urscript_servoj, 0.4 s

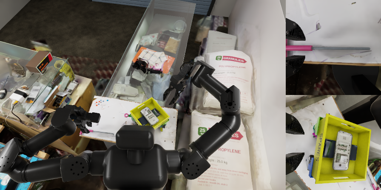R joints -129 -50 134 -86 -56 -24 90, 399 -203 165, -41 41 -82, 71 71 0, 38. L joints -121 99 -117 -153 1 45 -90, 262 307 56, -2 -9 -100, -99 17 0, 32. Camera -159 -7 1091, 55 -3 -84, -2 -100 3
servoj([-2.2481, -0.8712, 2.3308, -1.4933, -0.9815, -0.4239, 1.5759]) # right
rq_move(163) # right
servoj([-2.1190, 1.7293, -2.0398, -2.6686, 0.0202, 0.7897, -1.5661]) # left
rq_move(178) # left

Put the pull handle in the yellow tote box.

servoj([-2.2518, -0.8693, 2.3382, -1.4924, -0.9845, -0.4279, 1.5740]) # right
rq_move(165) # right
servoj([-2.1045, 1.7283, -2.0543, -2.6684, 0.0089, 0.7947, -1.5435]) # left
rq_move(179) # left
